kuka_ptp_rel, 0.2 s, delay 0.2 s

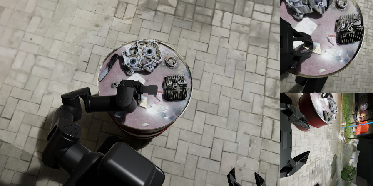R joints 7 -10 -45 -130 26 49 87, 379 -436 209, 75 33 -58, 40 -92 0, 95. L joints -27 34 -50 -113 -48 84 -87, 395 177 40, 9 -15 -99, -87 -50 -1, 29. Camera 140 -14 1320, 21 16 -96, 59 -81 0

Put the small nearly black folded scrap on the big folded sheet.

L: PTP_REL {A1 0.00, A2 -0.02, A3 0.03, A4 0.07, A5 0.03, A6 -0.07, A7 0.02}
L: GRIP(44.0)
